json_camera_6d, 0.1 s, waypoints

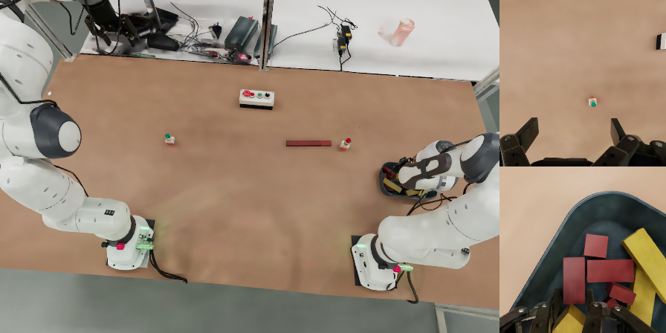R 740 45 1251, 13 32 94, 43 83 -35, 36. L -456 -434 930, 6 40 92, 99 7 -10, 88. Camera 1178, 2 -39 -92
{"right": {"position": [0.740, 0.045, 1.251], "rotation": [0.894, -0.447, 0.027, 0.427, 0.834, -0.348], "gripper": 0.036}, "left": {"position": [-0.456, -0.434, 0.930], "rotation": [0.107, -0.915, 0.388, 0.992, 0.074, -0.098], "gripper": 0.088}}

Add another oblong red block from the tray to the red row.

{"right": {"position": [0.741, 0.046, 1.251], "rotation": [0.895, -0.444, 0.037, 0.428, 0.832, -0.352], "gripper": 0.037}, "left": {"position": [-0.456, -0.434, 0.929], "rotation": [0.107, -0.916, 0.388, 0.992, 0.074, -0.098], "gripper": 0.088}}
